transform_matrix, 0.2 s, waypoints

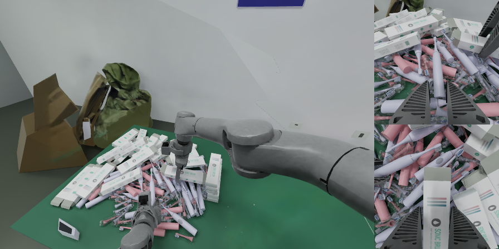R 591 70 80, 8 11 -99, 99 -13 6, 70. L 454 190 46, 76 11 -64, 15 -99 0, 40. Base. Camera 54 23 733, 84 1 -54, 1 -100 0
right matrix: 0.119 0.990 0.079 0.591 0.986 -0.128 0.110 0.070 0.119 0.065 -0.991 0.080; gripper: 0.070
left matrix: 0.632 0.153 0.760 0.454 0.101 -0.988 0.114 0.190 0.769 0.005 -0.640 0.046; gripper: 0.040
base: 0.000 0.000 0.000

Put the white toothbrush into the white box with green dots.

right matrix: 0.119 0.990 0.079 0.591 0.986 -0.128 0.110 0.071 0.119 0.065 -0.991 0.080
left gripper: 0.042
